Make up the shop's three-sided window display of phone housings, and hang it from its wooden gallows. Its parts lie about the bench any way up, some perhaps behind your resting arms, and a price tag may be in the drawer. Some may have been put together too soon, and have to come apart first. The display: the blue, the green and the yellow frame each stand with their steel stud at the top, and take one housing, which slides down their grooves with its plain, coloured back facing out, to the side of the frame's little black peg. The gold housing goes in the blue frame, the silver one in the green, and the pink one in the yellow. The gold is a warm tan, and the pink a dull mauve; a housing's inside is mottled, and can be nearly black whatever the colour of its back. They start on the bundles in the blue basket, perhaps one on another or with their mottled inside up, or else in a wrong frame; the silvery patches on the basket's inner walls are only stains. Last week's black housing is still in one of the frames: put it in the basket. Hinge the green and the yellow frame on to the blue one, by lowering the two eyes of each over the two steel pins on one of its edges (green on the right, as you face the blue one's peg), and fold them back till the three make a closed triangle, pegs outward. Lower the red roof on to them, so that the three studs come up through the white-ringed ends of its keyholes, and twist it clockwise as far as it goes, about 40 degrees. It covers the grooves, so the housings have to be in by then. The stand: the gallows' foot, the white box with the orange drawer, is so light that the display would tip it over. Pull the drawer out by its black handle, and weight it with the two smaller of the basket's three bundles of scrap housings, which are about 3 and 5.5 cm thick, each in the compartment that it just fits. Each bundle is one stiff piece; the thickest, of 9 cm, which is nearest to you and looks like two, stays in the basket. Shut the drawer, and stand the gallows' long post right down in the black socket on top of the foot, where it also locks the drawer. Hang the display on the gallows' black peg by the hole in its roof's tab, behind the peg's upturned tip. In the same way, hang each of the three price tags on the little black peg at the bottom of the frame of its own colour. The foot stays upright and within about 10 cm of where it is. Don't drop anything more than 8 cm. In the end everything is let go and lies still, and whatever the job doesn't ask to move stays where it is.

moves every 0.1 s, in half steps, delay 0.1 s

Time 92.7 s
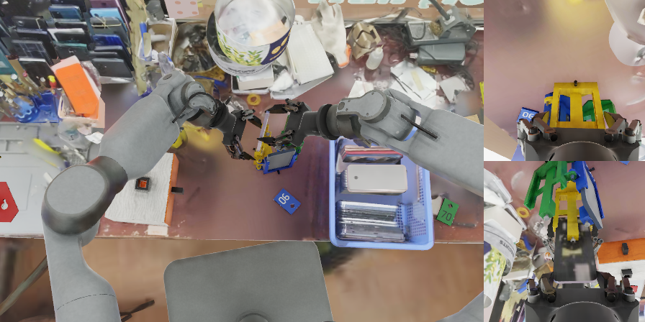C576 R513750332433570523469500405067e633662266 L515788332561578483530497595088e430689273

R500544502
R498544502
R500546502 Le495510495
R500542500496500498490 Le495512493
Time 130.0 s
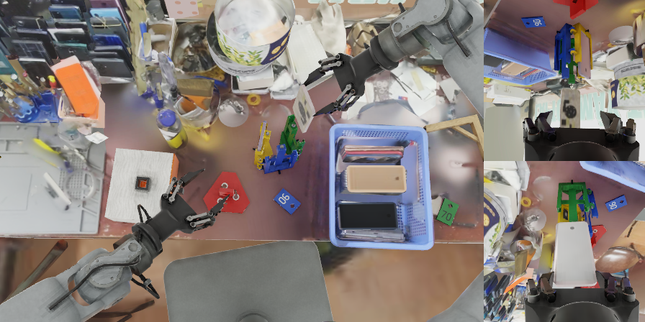C576 R537730338435573481528500404068e625659275 L489734298567537565431497573076e372676198

R496528498e493492505
R498524498e493488505
R502522500
R500518500
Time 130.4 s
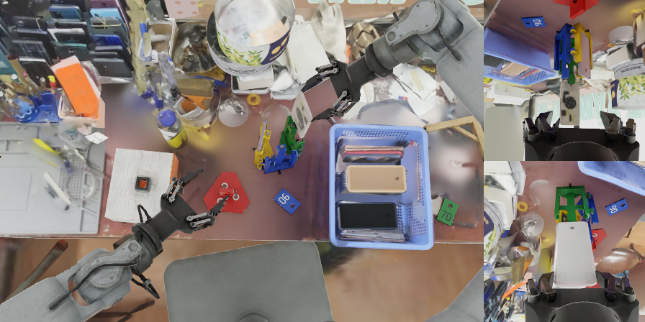C576 R537736338435573480528499404068e624659276 L489734298567537565431497573076e372676198

R500518500
R500518498
R500516498
R500512500e495490505
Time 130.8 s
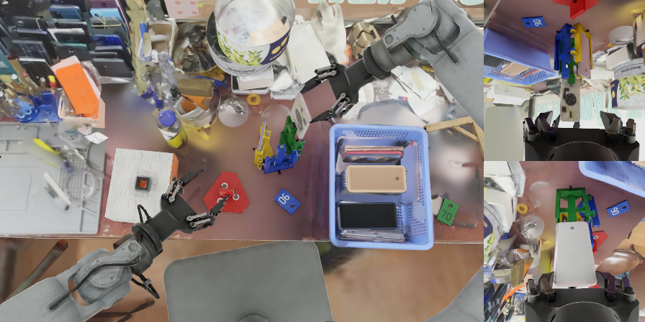C576 R536738338435573481528500404068e623660277 L489734298567537565431497573076e372676198

R502512500e493488505
R504512501
R500510502
R500506502
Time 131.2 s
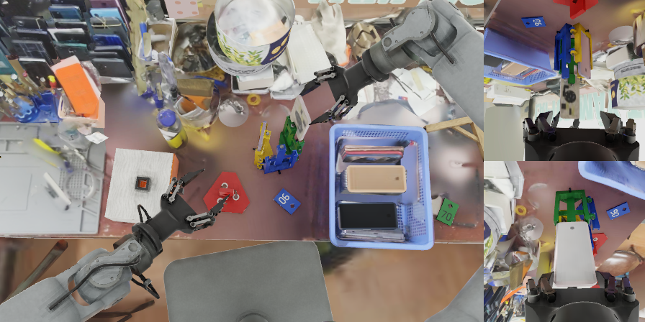C576 R536741338435573480528499404068e623658277 L489734298567537565431497573076e372676198

R500504500
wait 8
R500500500500498500490
R498498498500494498490
R498504498
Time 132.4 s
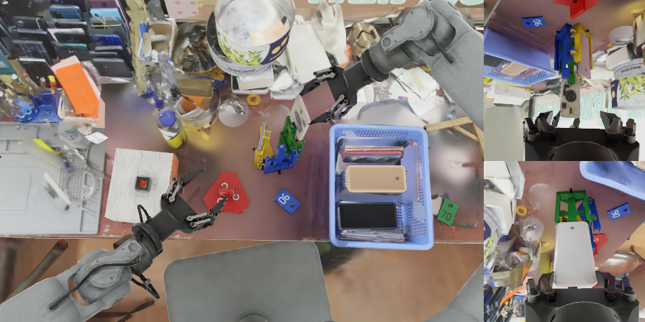C576 R536741338435573480529499404068e622659278 L489734298567537565431497573076e372676198

R498510500
R500508500
R500508500
R500508502e493490505
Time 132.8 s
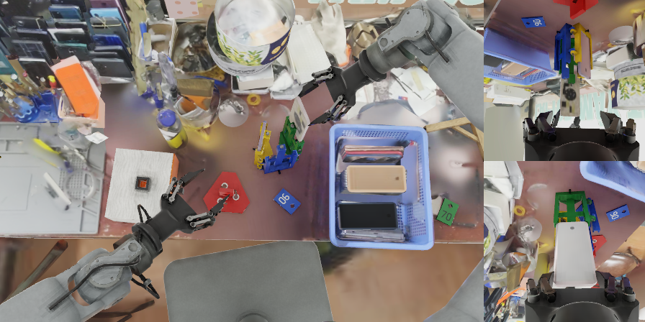C576 R536742338436574479531499405068e621659279 L489734298567537565431497573076e372676198

R500508500e493488505
R502508500
R500506502
R500506502
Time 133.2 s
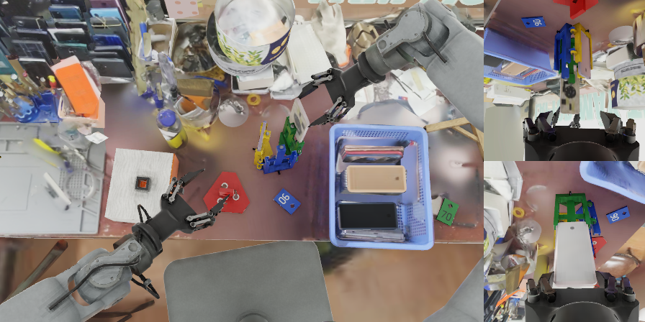C576 R536744337436574479531499405068e620658279 L489734298567537565431497573076e372676198

hold
hold
hold
hold
R500516500
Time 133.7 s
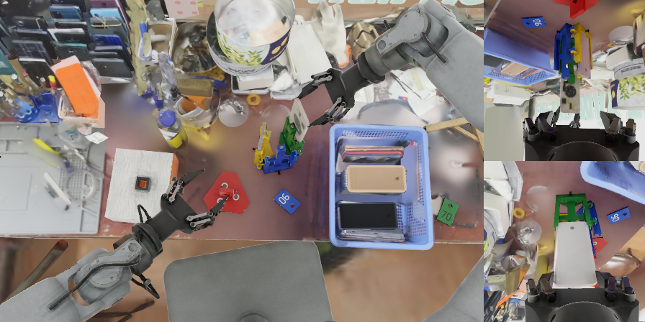C576 R536745338436574479531499405068e620658280 L489734298567537565431497573076e372676198

R500534500500500502490
R500550498
R500556498
R500556498
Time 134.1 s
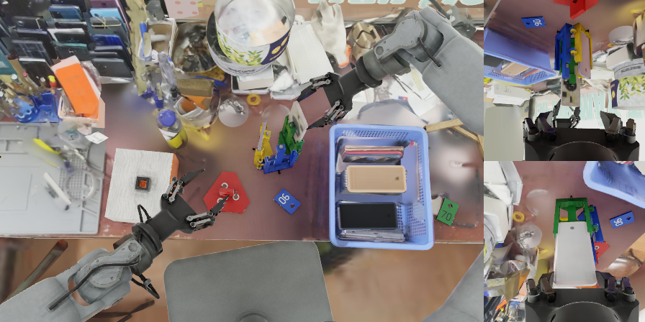C576 R536752338435573479531500405068e619661281 L489734298567537565431497573076e372676198

R501558496e480512516
R501558496e478512517
R502552496
R500532498
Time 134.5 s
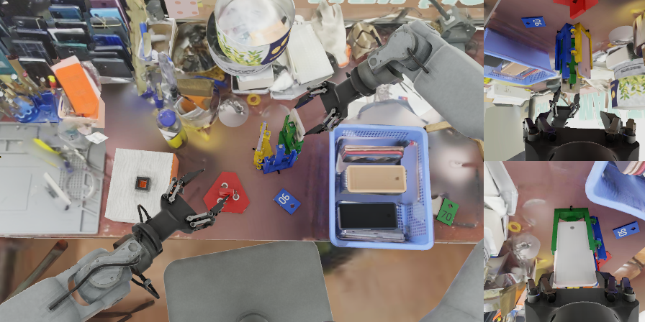C576 R536763338435573479531500405068e616663283 L489734298567537565431497573076e372676198

R500524498
R500524500500498500490
R500518498
R494508497498488500490
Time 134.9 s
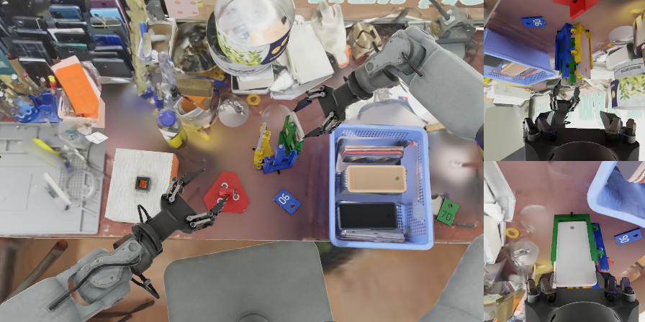C576 R536768338435573478531500405068e613666285 L489734298567537565431497573076e372676198

R490502497500478500490
R484502500500474500490
R482500498500474500490
R484500500500476498490
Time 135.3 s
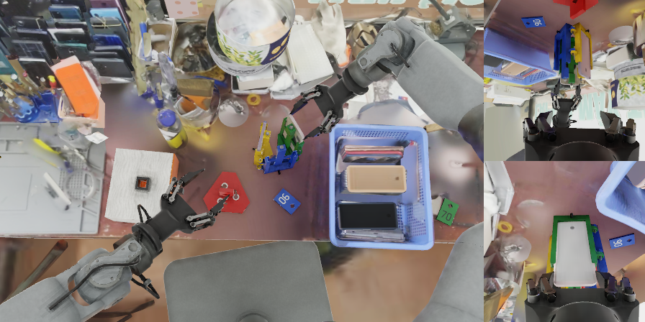C576 R535768337439573468545499411068e607668289 L489734298567537565431497573076e372676198

R484500498500476500490
R486500500500484500490
R488502498500484500490
R489498494500480500490
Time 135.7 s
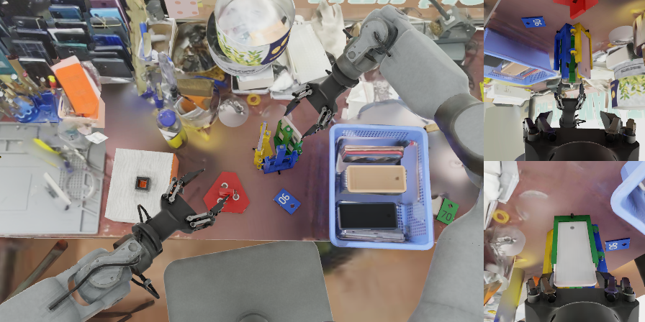C576 R533769337445573460558499419068e598671293 L489734298567537565431497573076e372676198

R486500498500484500490
R490500501500492500490
hold
hold
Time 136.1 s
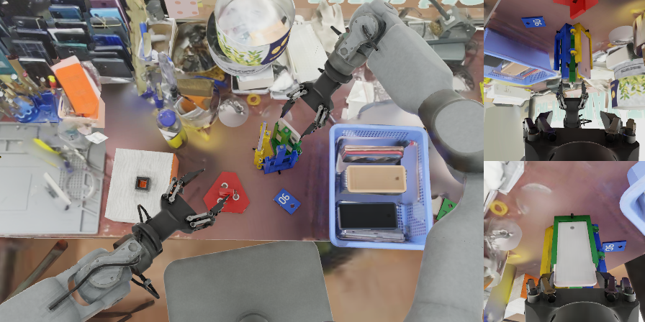C576 R531769337449573455565499424068e592673295 L489734298567537565431497573076e372676198

hold
hold
R500498500500500500514
R500498500500500500511
R500498500500500500508
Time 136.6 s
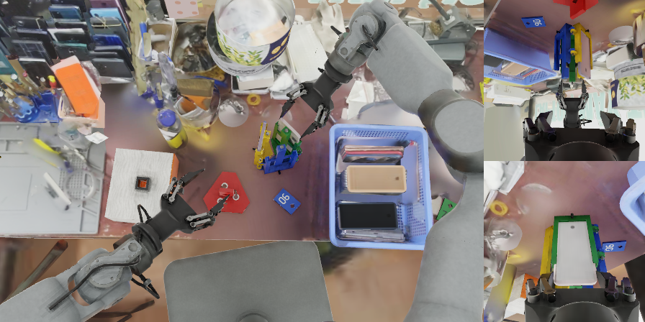C576 R531769337449573455565499424073e592673295 L489734298567537565431497573076e372676198

hold
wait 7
R515472508
R528442518
R549460510510514499500
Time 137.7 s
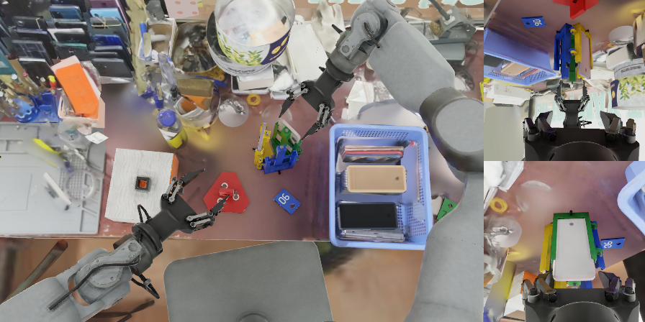C576 R532765337448572454565499424077e594670295 L489734298567537565431497573076e372676198

R569494493517524494500
R579506466514530500500
R575508463514532502500
R571508463514530502500e627484404
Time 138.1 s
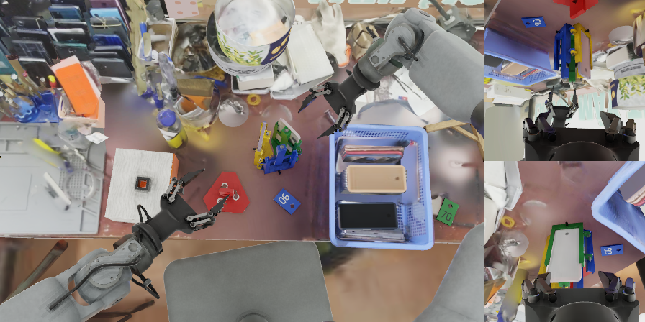C576 R543763336442577473551508414077e610655286 L489734298567537565431497573076e372676198

R569508465516530502500e619498394
R565506466518532504500
R567508464516532504500
R567510464516532504500
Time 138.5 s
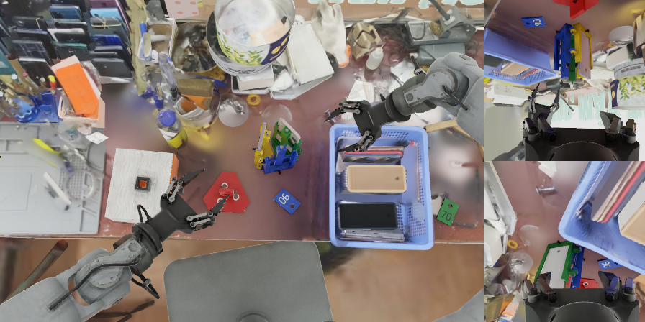C576 R557766330439579495532519407077e632654266 L489734298567537565431497573076e372676198

R567512466516532504500
R563510466516532504500
R565510466516534504500
R563510466517534506500
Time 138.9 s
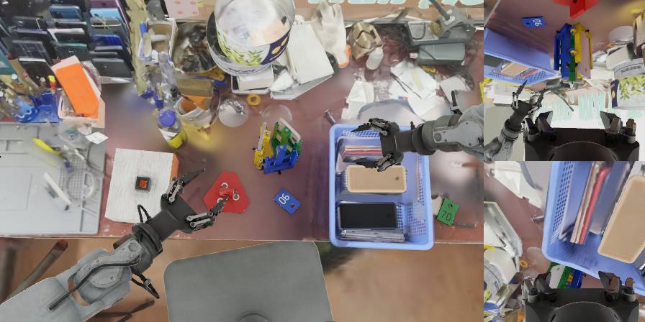C576 R571769323441578518512530405077e646661241 L489734298567537565431497573076e372676198

R563512468517534506500
R537504481488548515500
R511498493460564527500
R498494502454564528500
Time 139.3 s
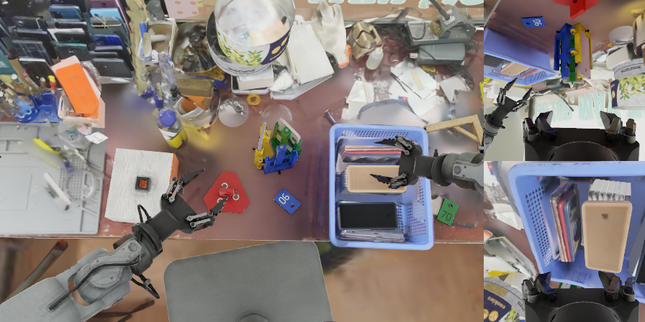C576 R581771318444575534478527406077e650672217 L489734298567537565431497573076e372676198

R498500500452564528500
R498502500452564528500e500496500
R500502500454564528500e500496498
R502504496452564528500
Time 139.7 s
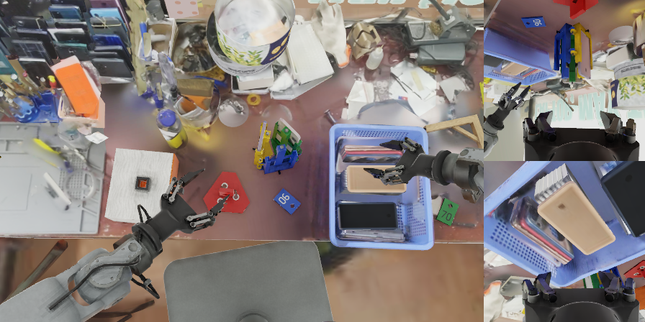C576 R580770318444575535434486426077e650673216 L489734298567537565431497573076e372676198

R501504496450564528500
R500502498452562528500
R500500500454562528500
R502502500452564528500e502488502
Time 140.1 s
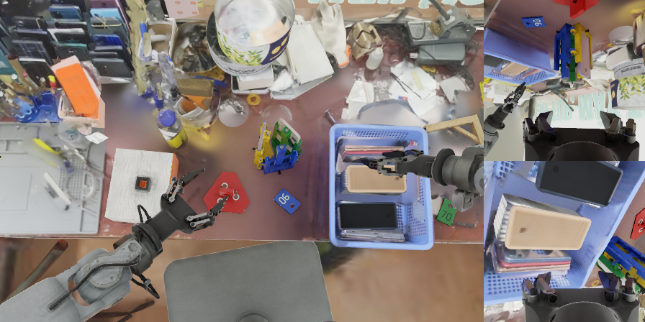C576 R579769318445576534417450476077e650674215 L489734298567537565431497573076e372676198

R500502498452564528500e503478510
R503508494448562526500
R501510492448562526500
R501506496450564526500
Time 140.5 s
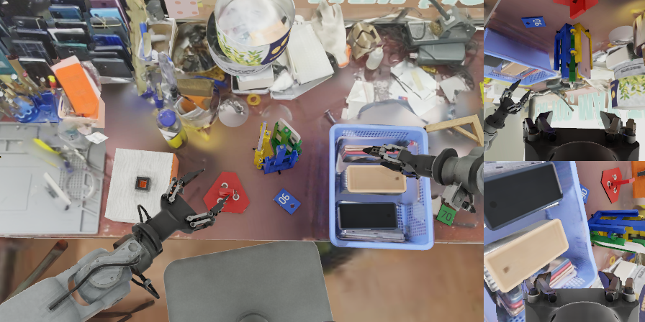C576 R579769318444576533433435536077e650673215 L489734298567537565431497573076e372676198

R501504494450564528500
R499504494450562528500
R501504494450562528500
R501504494452562528500
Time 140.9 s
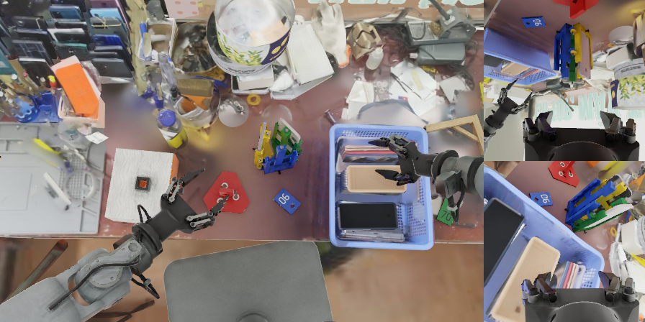C576 R578768319444576532476448582077e650672215 L489734298567537565431497573076e372676198

R501502496452564528500
R525508481459530521500
R549514468467496518500
R552516489483496508500
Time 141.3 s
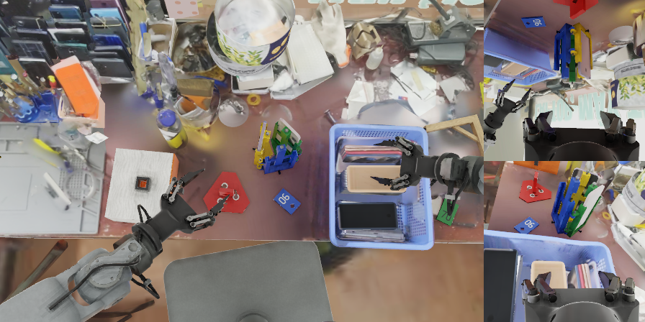C576 R580768316438574525511476597077e650672216 L489734298567537565431497573076e372676198

R547516492485498506500
R539512479480494512500
R551516482481494508500
R532514488490496503500
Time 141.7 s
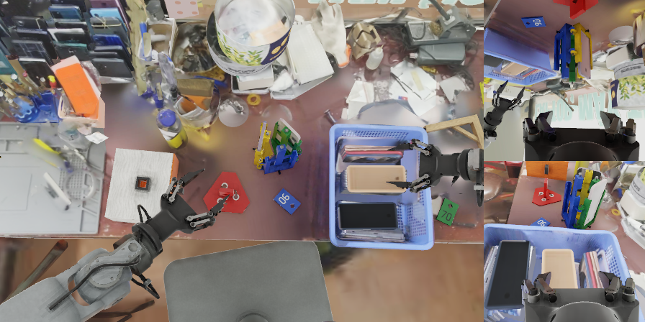C576 R589770314431571514509489599077e650669223 L489734298567537565431497573076e372676198

R526514489492498501500
R522510485489496505500
R526512487487496504500
R522512489490498503500
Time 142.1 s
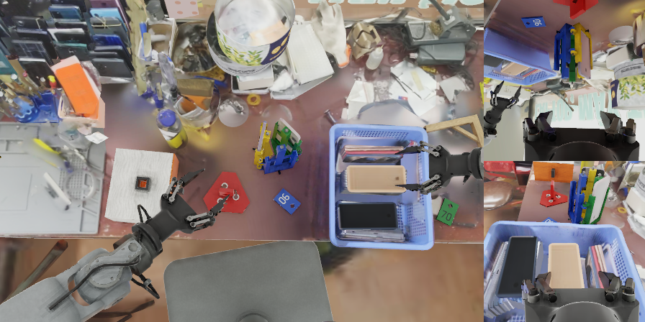C576 R593771312428569508507495600077e649666229 L489734298567537565431497573076e372676198

R520512488492498501500
R516510488494498501500
R515510490494498499500
R513508490494498501500
